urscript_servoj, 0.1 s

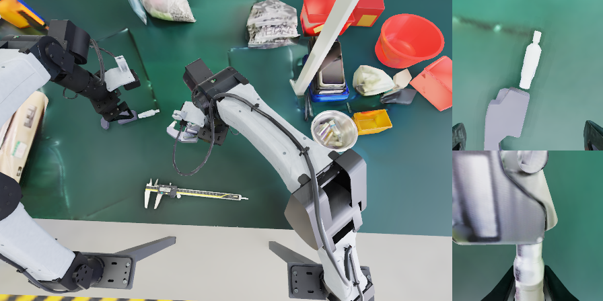R joints 39 135 121 -68 -6 -36, 376 9 76, 5 17 -99, 97 -26 0, 18. L joints 0 122 106 -64 10 54, 452 278 104, 17 -17 -97, -81 -58 -4, 85. Camera 147 -50 624, 31 3 -95, 4 -100 -2
servoj([0.6726, 2.3564, 2.1184, -1.1919, -0.0964, -0.6343]) # right
rq_move(207) # right
servoj([-0.0046, 2.1300, 1.8466, -1.1161, 0.1700, 0.9348]) # left
rq_move(33) # left

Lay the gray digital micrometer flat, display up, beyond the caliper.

servoj([0.6938, 2.5195, 2.3469, -1.3441, -0.0184, -0.7800]) # right
rq_move(255) # right
servoj([0.0094, 2.2692, 2.0467, -1.2579, 0.0753, 1.1281]) # left
rq_move(31) # left
